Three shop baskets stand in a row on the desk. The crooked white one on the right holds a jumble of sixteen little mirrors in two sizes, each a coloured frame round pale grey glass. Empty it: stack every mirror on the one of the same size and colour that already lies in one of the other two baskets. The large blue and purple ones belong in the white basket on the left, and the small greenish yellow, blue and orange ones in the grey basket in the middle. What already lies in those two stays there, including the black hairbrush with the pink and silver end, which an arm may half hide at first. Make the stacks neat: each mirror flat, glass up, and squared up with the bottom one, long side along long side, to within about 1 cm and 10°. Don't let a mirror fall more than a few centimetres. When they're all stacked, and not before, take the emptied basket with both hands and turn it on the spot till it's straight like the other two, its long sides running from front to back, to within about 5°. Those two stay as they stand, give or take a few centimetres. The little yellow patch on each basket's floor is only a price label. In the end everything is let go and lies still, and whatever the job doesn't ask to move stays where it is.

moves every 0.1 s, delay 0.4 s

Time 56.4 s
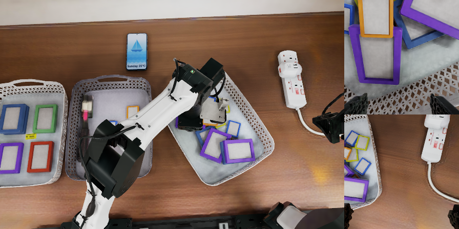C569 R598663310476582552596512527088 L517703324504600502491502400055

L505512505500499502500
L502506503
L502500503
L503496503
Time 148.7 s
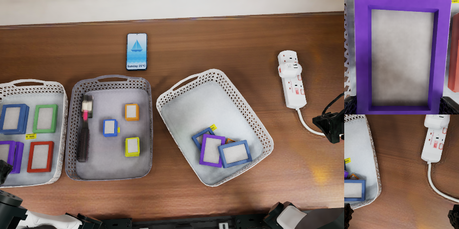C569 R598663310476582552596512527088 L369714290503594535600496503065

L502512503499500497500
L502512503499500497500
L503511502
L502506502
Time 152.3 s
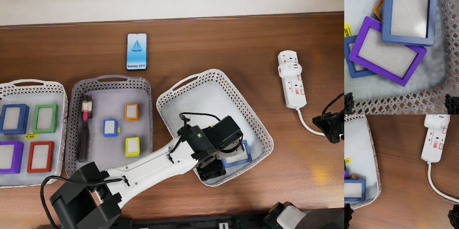C569 R598663310476582552596512527088 L529703296524596514526508404083

L499512508503500504500
L498504508503500502500
L498499507504500501500
L498498507504500501500
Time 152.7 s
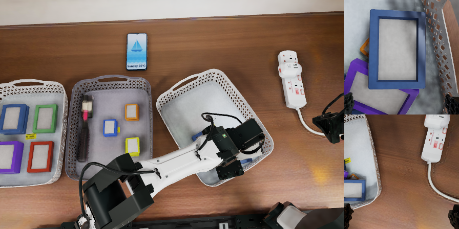C569 R598663310476582552596512527088 L540709296524596514522509403083

L497498507504500502500
L497499507504500502500
L497499506503500502500
L498499504
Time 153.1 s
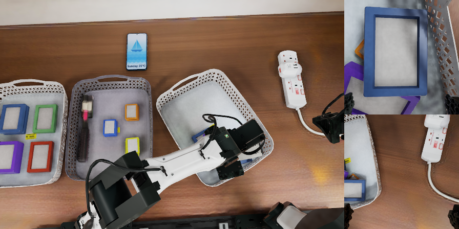C569 R598663310476582552596512527088 L541711297523596513522509403083

L499499503
L498500501
L498502500
L498502500
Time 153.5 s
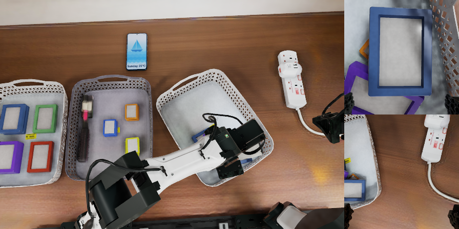C569 R598663310476582552596512527088 L541711298522596516521511403083

L499502499
hold
L500509500
L500516501499500502500
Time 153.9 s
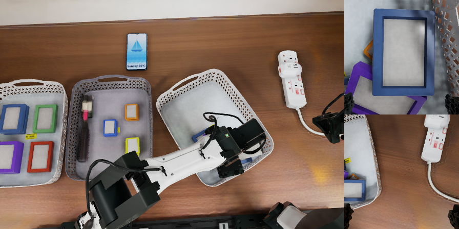C569 R598663310476582552596512527088 L540710298521596517521512403083

L500521501498500503500
L500521501498500503500
L502515502
L503509502
L503504502
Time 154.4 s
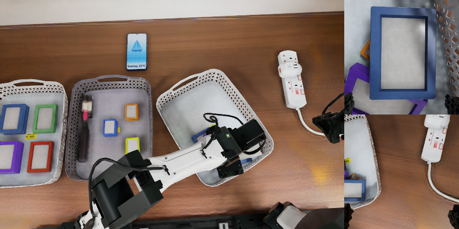C569 R598663310476582552596512527088 L540713298520597516521512403083

L501503500
L500503500
L500502500
L500502500
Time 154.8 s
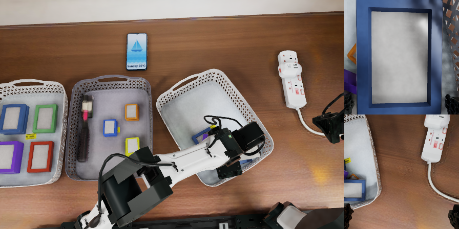C569 R598663310476582552596512527088 L541718298517597515520511403083

hold
L499502500
L498502499
L498502499499500501476
L498503499499500501476
L498502499499500501489
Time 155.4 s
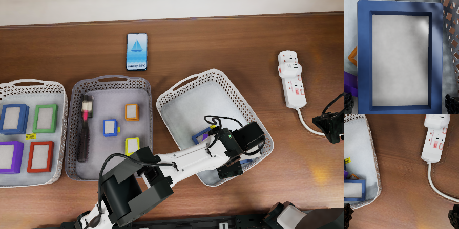C569 R598663310476582552596512527088 L541718299518597515520512403083

L498502499499500501494
L498502499499500501494
L498502499499500501494
L498483499501500498460
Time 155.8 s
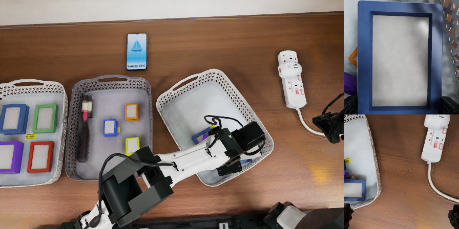C569 R598663310476582552596512527088 L541718299518597515520512403066

L499464499503500494490
L491443499504498493490
L484425500505497492490
L466422504505493491490
L451429508506489491490
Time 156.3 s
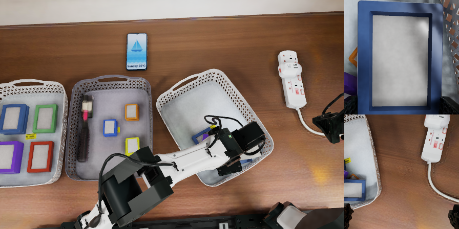C569 R598663310476582552596512527088 L541718299518597515520511403066

L432450509505485493490
L422468508504483495490
L417480508504481496490
L416485509504480496490
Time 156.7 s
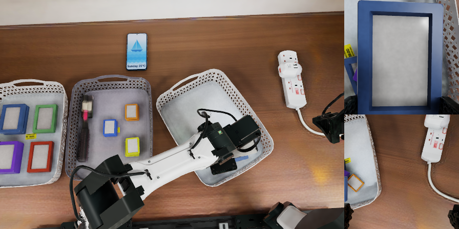C569 R598663310476582552596512527088 L532701298519597517524512404066

L417486509505480496490
L418488508505480496490
L419490507506480496490
L419492507506481496490
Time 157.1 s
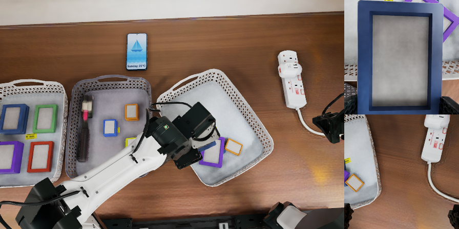C569 R598663310476582552596512527088 L506693301518596523543513411066

L421493506506481496490
L423493505505482496490
L424497505504483495490
L425500505503484495490
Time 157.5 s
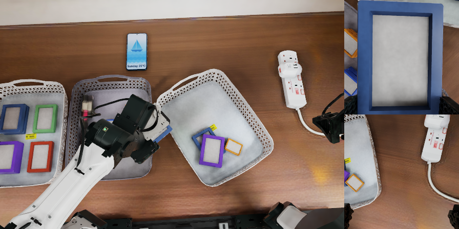C569 R598663310476582552596512527088 L475691306512594531567516427066

L427500506504486494490
L429500510505487494490
L428495513507488494490
L426487519510488495490
